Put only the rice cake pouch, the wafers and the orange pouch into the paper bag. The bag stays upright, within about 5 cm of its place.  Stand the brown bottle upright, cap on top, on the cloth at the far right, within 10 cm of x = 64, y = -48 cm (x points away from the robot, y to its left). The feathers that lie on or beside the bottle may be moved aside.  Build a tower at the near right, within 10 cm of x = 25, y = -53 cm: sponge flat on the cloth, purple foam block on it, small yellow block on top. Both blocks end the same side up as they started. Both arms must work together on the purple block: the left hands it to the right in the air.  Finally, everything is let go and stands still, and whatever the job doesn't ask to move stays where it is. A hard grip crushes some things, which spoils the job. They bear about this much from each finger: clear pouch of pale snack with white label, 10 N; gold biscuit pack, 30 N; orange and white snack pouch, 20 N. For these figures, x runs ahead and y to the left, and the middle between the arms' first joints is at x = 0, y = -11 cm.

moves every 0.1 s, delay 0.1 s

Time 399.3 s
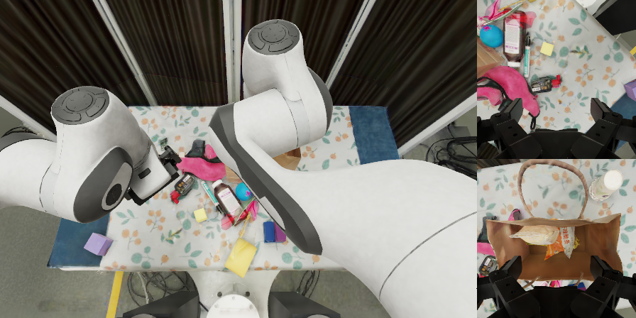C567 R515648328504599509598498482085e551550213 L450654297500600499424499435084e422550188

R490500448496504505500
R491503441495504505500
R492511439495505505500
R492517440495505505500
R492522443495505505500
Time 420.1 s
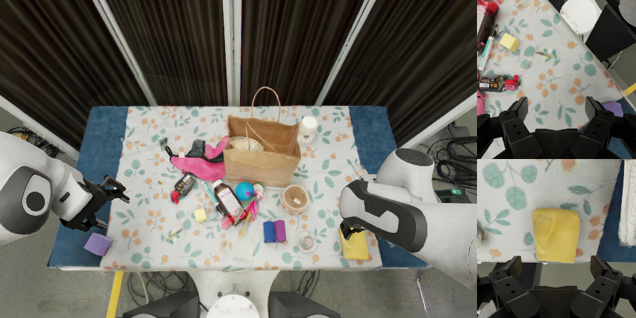C567 R590701269500592461600501502085e564552221 L416675280528595486441505419072e418551191

L460530493493493494500
L464525497494495496500
L461525497493495496500
L460526497493494496500
L456528494492494495500
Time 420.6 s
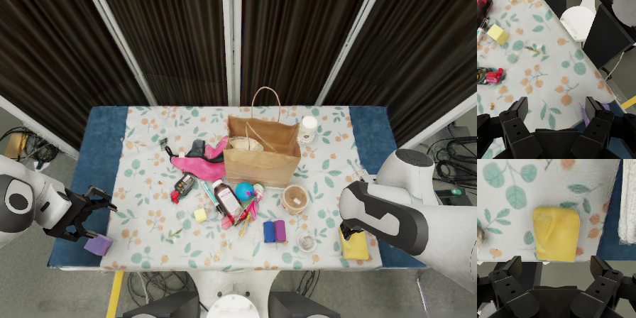C567 R590701269500592462600500501085e564552220 L405683276537591484448507415072e418550200

L461524495492495496500
L459525494491495496500
L459525494491495496500
L459525494491496495500
L460525493492496496500
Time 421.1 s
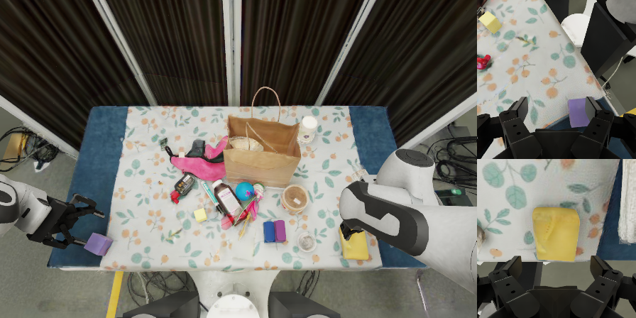C567 R590701269500592462600500501085e564552220 L395689272545587482454506411072e418551213

L463523494492497497500
L469520496493498498500
L474517498494498498500
L478514500495498498500
L480512500495499498500
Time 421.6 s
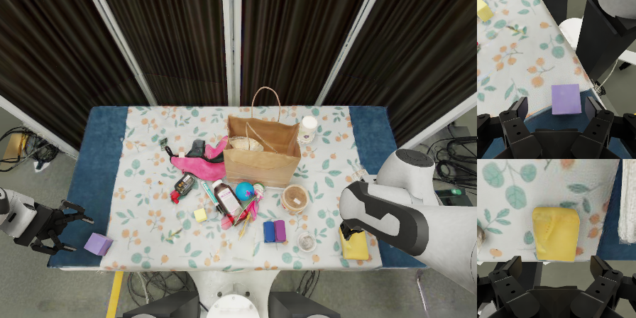C567 R590701269500592462600500501085e564552220 L386694269550584480458503409072e418555226

L482512500495499498500
L483511500496499498500
L483512500496499499500
L484512500496499499500
L487511501497499499500
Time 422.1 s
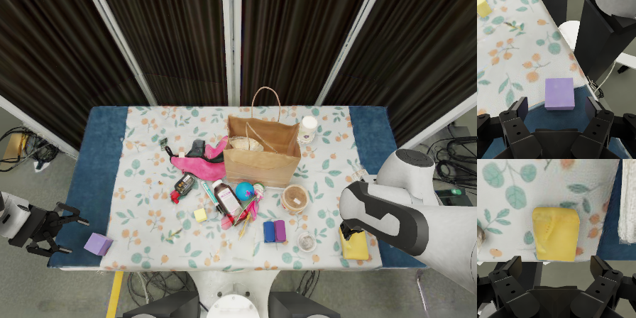C567 R590701269500592462600500501085e564552220 L383696268552583479460502408072e418557232

L489509502497500499500
L491508503
L493507504
L493507504
L493507504
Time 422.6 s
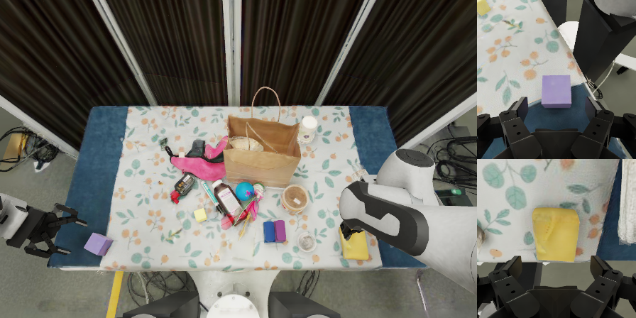C567 R590701269500593462600500501085e564552220 L381696268553582479460502408072e417558235

L494507502
L495507501
L497505499
L499503499
hold
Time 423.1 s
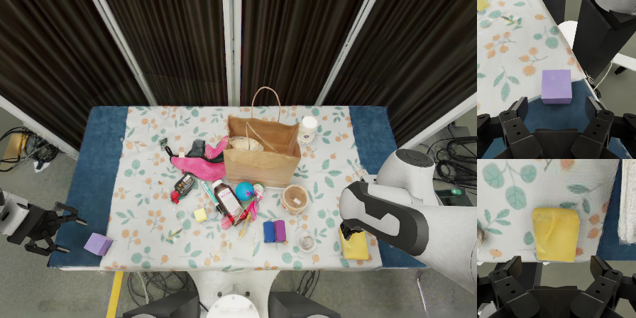C567 R590701269500593462600500501085e564552220 L380699268552582476459499409072e417560238

L501497500
L501496501
L501496501
L502497500
L502497500
L502497500
L502497500
L502497500
L502497500
L502498499
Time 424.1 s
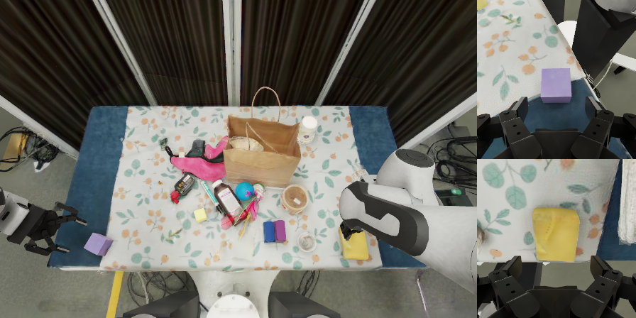C567 R590701269500593462600500501085e564552220 L379698269552582476460499409072e417560239

L502499498
L502500497
L501501497
L501501498
hold
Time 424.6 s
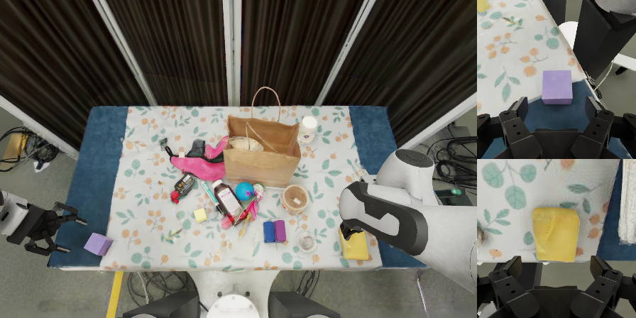C567 R590701269500592462600500501085e564552220 L380698269553582477460500408072e417560238

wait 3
L502511498
L506521496
L509530495
L511535496
L508534496
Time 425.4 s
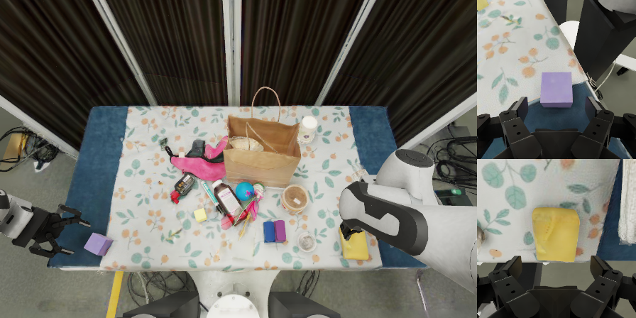C567 R590701269500592462600500501085e564552220 L384702267553582478461501408072e417561239

L504533496
L501530497
L499527498
L499524498
L499523498
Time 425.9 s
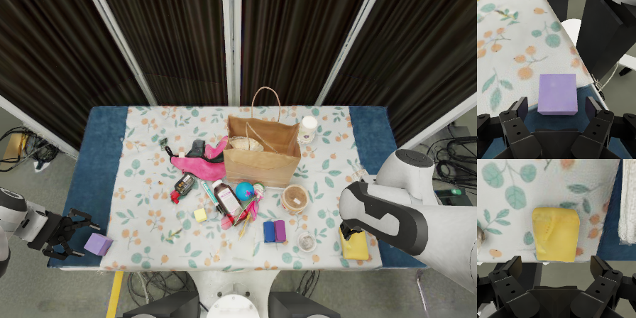C567 R590701269500592462600500501085e564552220 L386708266553582478461500408072e417563243

L499522498
L499522498
L499521498
L498518499
L498516499
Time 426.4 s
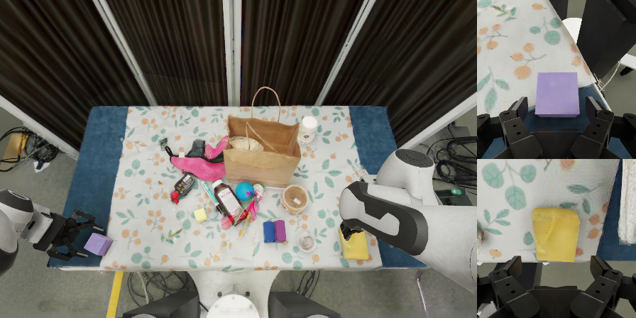C567 R590701269501593462600500501085e564552220 L387711266553582478461500408072e417564245

L497514500
L497513500
L497513500
L497513500
L497512500
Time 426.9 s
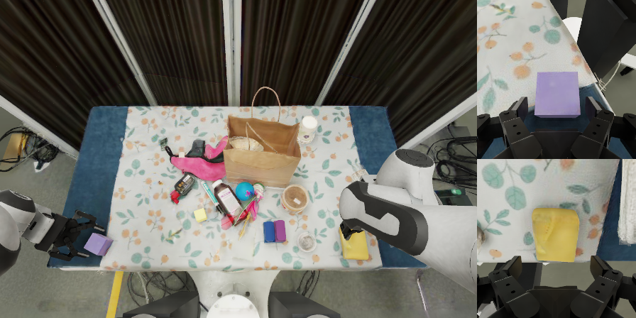C567 R590701269501593462600500501085e564552220 L387713266553582478461500408072e417565247

L496509500
L496505502499500501468
L496501503500500501468
L498498504500500500470
L500497502501499500486
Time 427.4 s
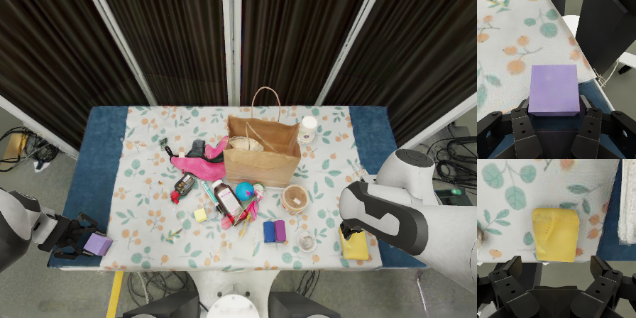C567 R590701269501593462600500501085e564552220 L386715266552582476460499408046e417567249

L501497501500499500494
L502497500500499499494
L502497499500499499494
L502497499
L502497499
L502497500
L502497500
L502498500
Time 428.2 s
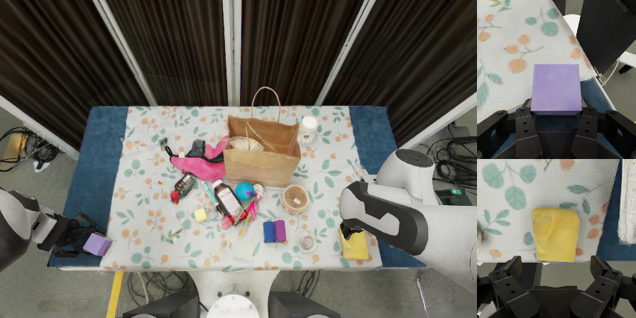C567 R590701269501593462600500501085e564552220 L386715266553582477460499408046e417567249

L501498500
L501498501
L501498501
L500498501
hold
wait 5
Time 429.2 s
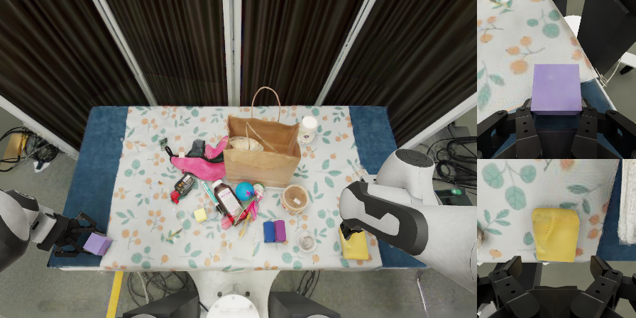C567 R590701269501593462600500501085e564552220 L386715266553582477461500408046e417567249

hold
hold
R492495501500505501490 L501485499
R483490503499510501490 L501470499
R481488504499511501491 L501468499
R473483507499515501500 L514464500
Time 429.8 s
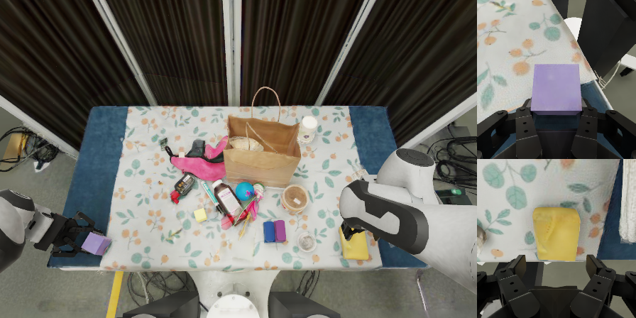C567 R589700269499592461600500498075e564552220 L385710266554581478462500407046e417564245

R467479508499519502500 L527466501500500501490
R464477508499520502500 L535470499499499501490
R463475507500520502500 L544476500499499501490
R463474507500520502500 L547480499500498501490
R463473506500520502500 L549484499500498502490
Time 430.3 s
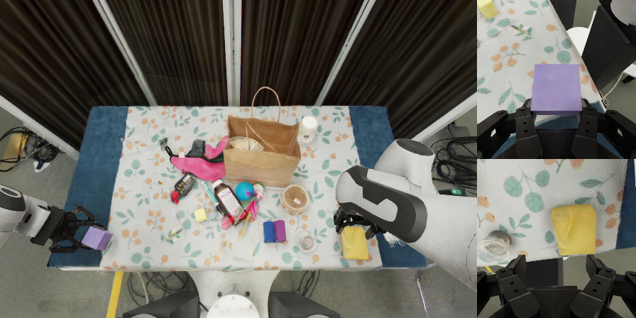C567 R579695272488590459597502476075e562551219 L398698269556580480467500406046e419556230

R469477504501516502500 L537490498500499503490
R470477504501516502500 L537491499501499503490
R468477504500517502500 L538491500501498503490
R465475504499519502500 L542490502500498504490
R469478504500516502500 L535492501500499504490
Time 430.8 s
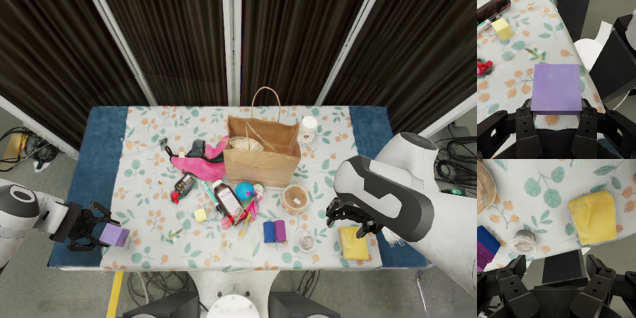C567 R571690274480590460591503460075e561550215 L412694271557580483472500404046e420552218

R469478504500516502500 L537491502501499504490
R468477504500517502500 L538491502501498503490
R465475504500519502500 L543490503501498503490
R470478503500516501500 L535493502501498503490
R469477503500516502500 L537492503502498503490
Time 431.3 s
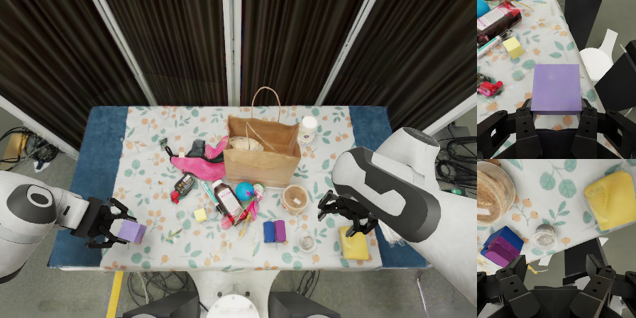C567 R563685276472589463583503445075e561550211 L426689273557581484475498403046e420550208

R468476503500517502500 L540491504502497503490
R465475503499519502500 L546490506502496502490
R470478502500515502500 L538492505502496502490
R469477502500516502500 L539492505502496502490
R468477502500517502500 L540492505502496501490
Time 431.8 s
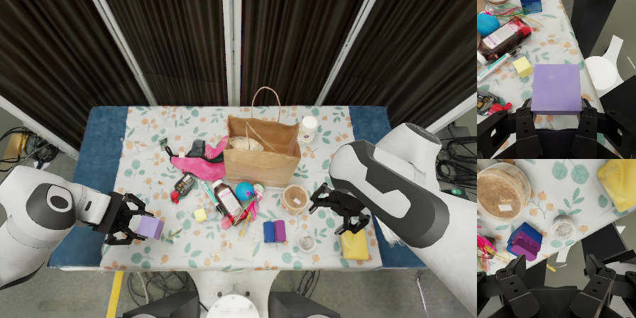C567 R556680278466588466574503433075e560549207 L438685275557581486478498402046e420550201

R466475501499519502500 L546490506502495501490
R471479499500515502500 L537493504502497502490
R470478498500516502500 L538492503502497502490
R468478498499517503500 L540492504502496502490
R465477498499519503500 L545490505502495501490
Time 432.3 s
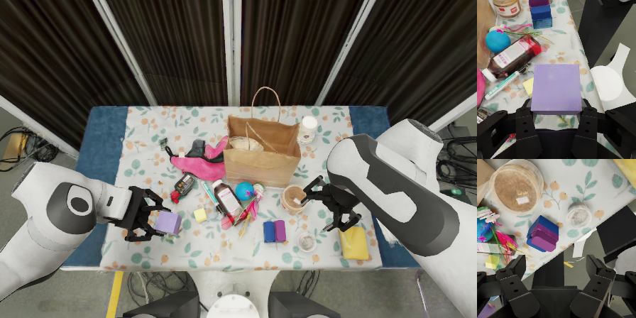C567 R548675281459587471561503421075e560549203 L452681277558581489483498401046e421550197

R471480497499516502500 L537493503502496502490
R471480496500516502500 L538493503502496502490
R469479497500517502500 L539492503502496502490
R466477497499519502500 L544491504502495501490
R472481496500516502500 L535493502502496502490
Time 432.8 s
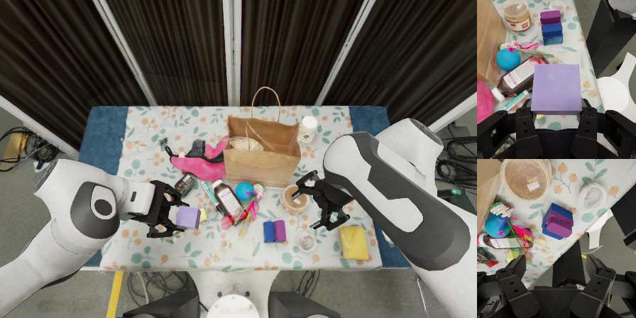C567 R539669283452585477545502411075e559549197 L468676280558581492489499401046e421550194

R472481497500516502500 L537493503502496502490
R472481498500518502500 L538492504501496502490
R469480499500520502500 L544489506501495501490
R474483498501516501500 L536491506501497501490
R474483498501516501500 L538491507502497501490
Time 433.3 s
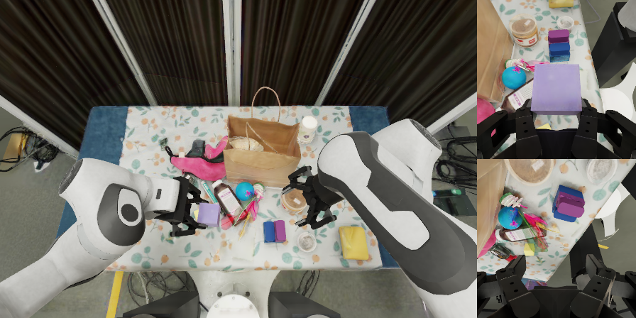C567 R530663284447583483530500405075e558550192 L482672281558581495494498400046e422550194

R474483499501517501500 L538491508502496501490
R474483499501518501500 L539492508502496502490
R476484498501517501500 L537494508501496502490
R479486497501515501500 L533496507501497502490
R482487496501513501500 L527499507501497502490
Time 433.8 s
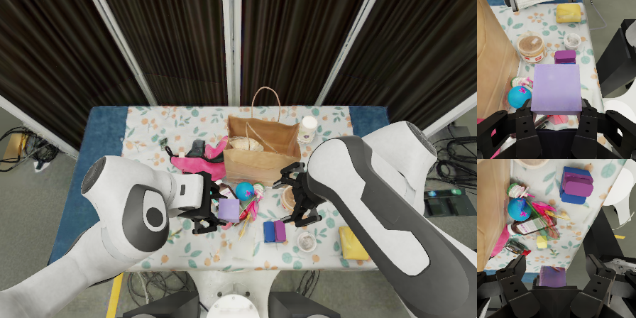C567 R523659286444582490516499401075e558550187 L494667283559581499499499400046e424550194

R485489496501512500500 L522502507500498502490
R488491496501511500500 L519504507
R489492496501510500500 L517506507
R490493496501509501500 L516508507500499503490
R490494495501509501500 L516509507500498503490
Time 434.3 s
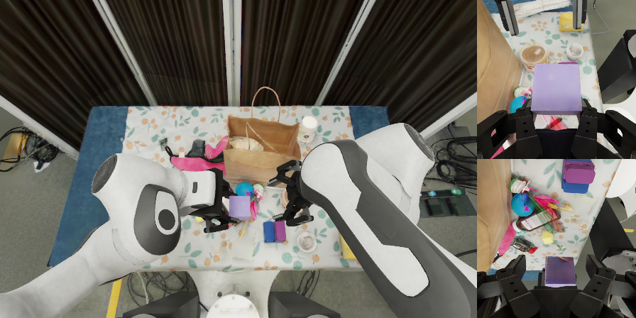C567 R520657287444582493509498400075e558551184 L498664283559581500500499400046e424549194

R490494495502509501500 L516509507501498503490
R490494495502508501500 L516509507
R492494494502507500500 L513510506
R494495494502506500500 L510511506
R495495494502506500500 L508511506
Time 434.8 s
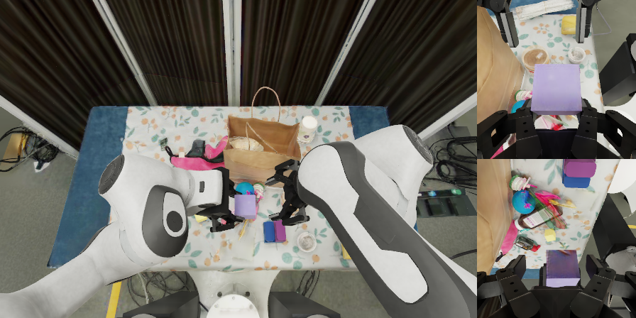C567 R518656287443582495507499400075e558551182 L501664284559581501501500400046e425549194

R496496494502506500500 L507511506
R496497494501506500500 L507511505
R496496494501504500500 L507511505
R497496496502503500500 L507511504
R499496498 L505508503
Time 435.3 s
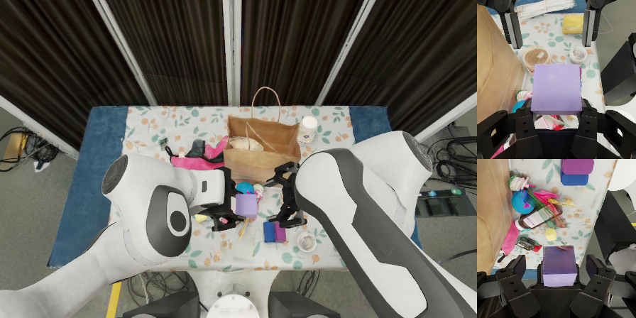C567 R517655285443582498502499400075e558552179 L502666285558582501502500400046e426549196

R500497500 L503505503
L500501502
L499498501
R500502502 L498497499
R500502502 L498497498
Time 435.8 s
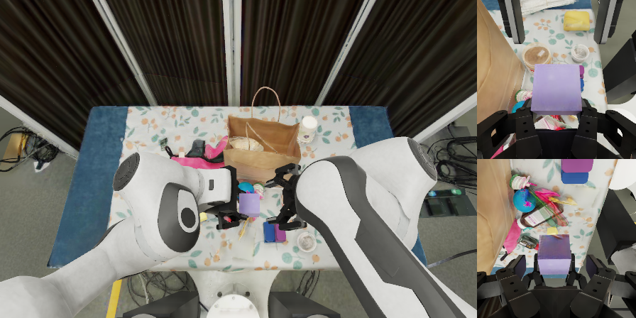C567 R517655285443582500501501400075e558552177 L503667286557582501502500400046e428549199

R500502502 L498497498
R500502502 L498497498
R500502502 L498497498
R500502502 L498497498
R500502502 L498497498
R500502502 L498497498
R500502502 L498497498
R500501502 L498498498
R500500503 L497500497
R499499503 L497501497
R499498502 L498501498
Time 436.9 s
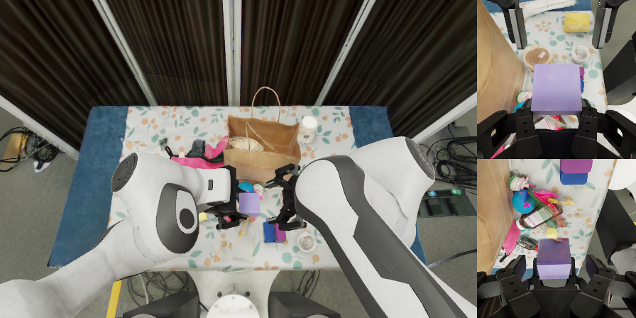C567 R517655285443582499501500400075e558552178 L503666285557582501502500400046e428549198

R499498501
R500499500
hold
hold
R493508499
R488515499
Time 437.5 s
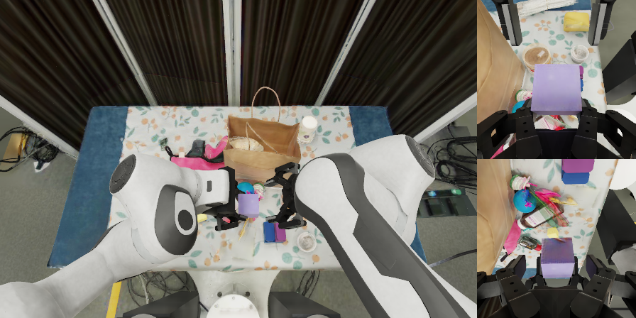C567 R517655286443582499501500400075e558552179 L503666285557582501502500400046e427549197

R487518498
R488521497
R491520497
R493518497
R495515497
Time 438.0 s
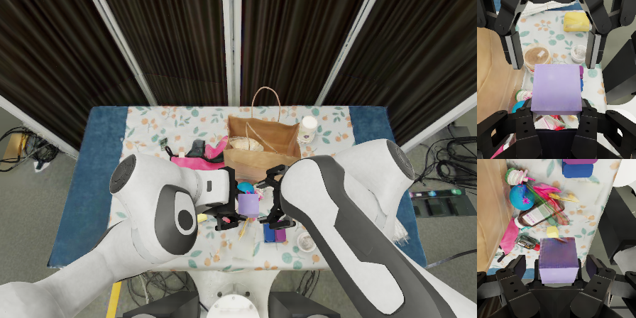C567 R512660286442582499501499400075e558551183 L503666285557582501502500400046e427549197

R496512497
R497511497
R497510497
R496511497
R497511497
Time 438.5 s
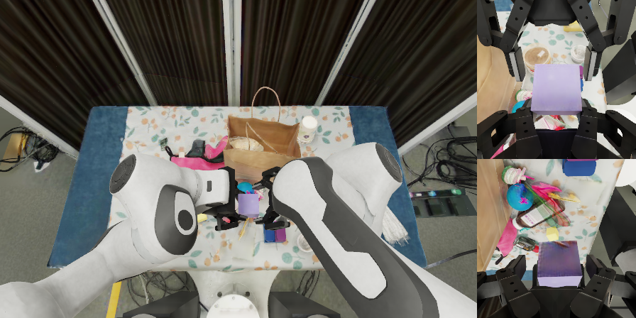C567 R510663286442582499501499400075e557550186 L503666285557582501502500400046e427549197

R498509497
R500507497
R501504497
R501503497
R501502497
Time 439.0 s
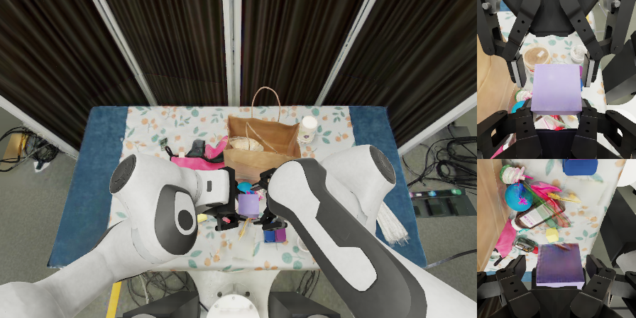C567 R509665286443582499501500400075e557550187 L503666285557582501502500400046e427549197

R501501497
R502500498
R502499499
R501498499500500501466
R501498499500500501466
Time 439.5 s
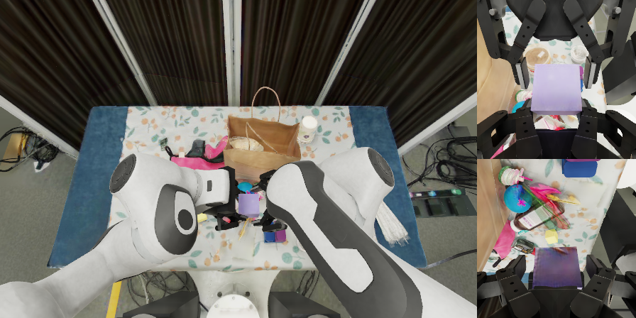C567 R509666285443582499502500400072e557550187 L503666285557582501502500400046e427549197

R501498499500500501467
R501498499500500500482
R501498499500499500494
R501498499500499500494
R501498499500499500494
R501498499
R501498499
R501498499
R501499499
R501499499
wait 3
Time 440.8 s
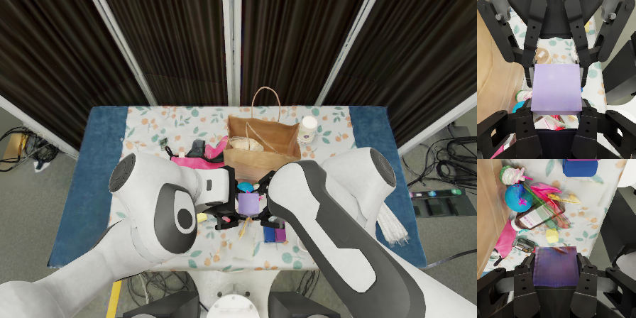C567 R510666285443582499502500400046e557550187 L503666285557582501502500400046e427549197

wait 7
L499502500
L499502501
L499502501
L499502501
L499502501
L498502501
L498502501
L498502501
L498502501
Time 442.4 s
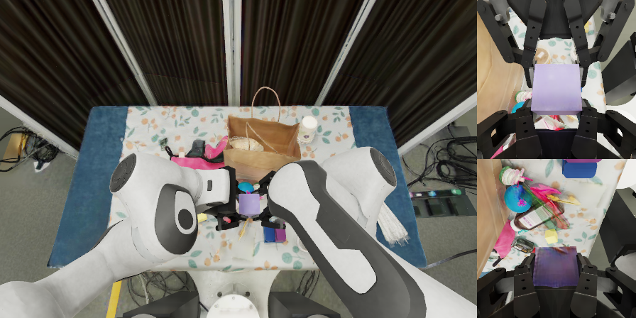C567 R510666285443582499503500400046e557550187 L503666285557582501502500400046e428549198

L498502501
L498502501500500500529
L498502501500500500529
L498502501500500500529
L499501501499499500517
R501501503 L499499502499498500505
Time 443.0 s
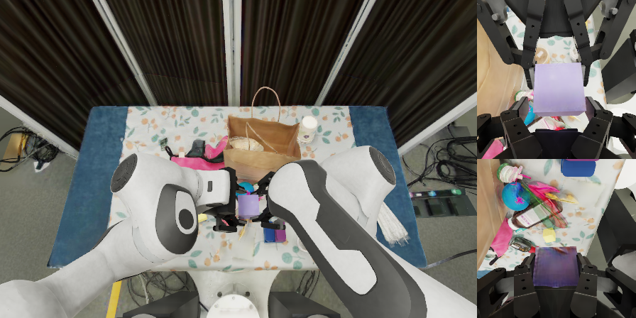C567 R509665284443582497505500400046e557550187 L503667285557582500500500400075e428549198

R501501503 L499498502
R501501503 L500497502
R501501503 L500497501
R501501502 L501497501
R500502502 L501497500
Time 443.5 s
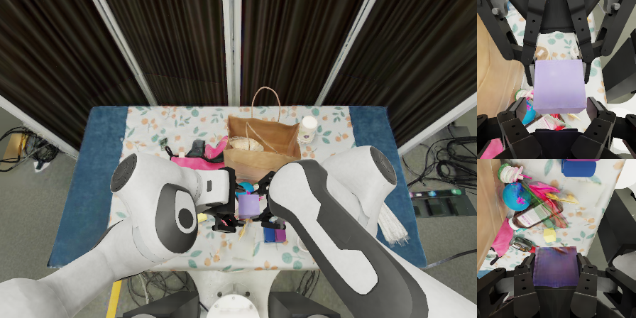C567 R510665285443582498504500400046e557550187 L502667285557582501501500400075e428549198

L501497500
L501497500
R499502499 L501497500
R499502499 L501498500
R498502499 L500498499
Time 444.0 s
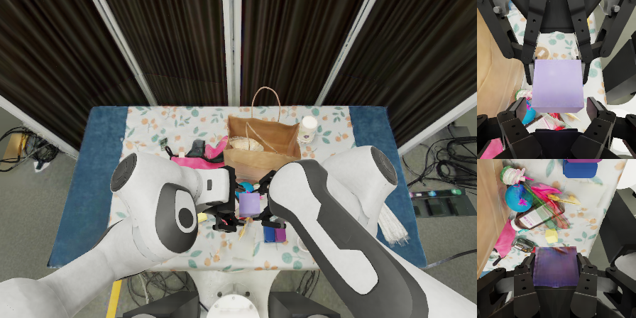C567 R510665285443582499503500400046e557550187 L503667286557582501502500400075e428549198

R498501499
R498501499
hold
hold
hold
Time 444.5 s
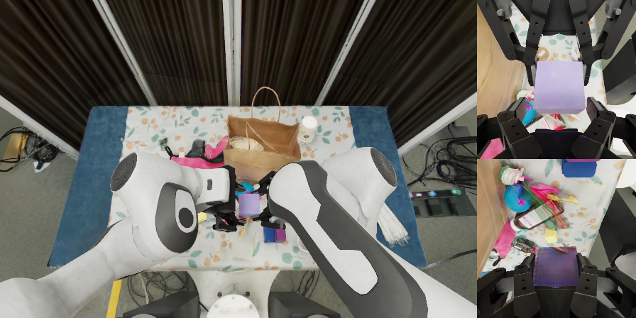C567 R509666285443582499502500400046e557550187 L503666286557582501502500400075e428549198

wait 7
L500501498
hold
hold
hold
hold
R514505498500498500490 L490489499500500503500
R527510495500496500490 L480477499500500506500
R531511494500495500490 L479473500500500505500
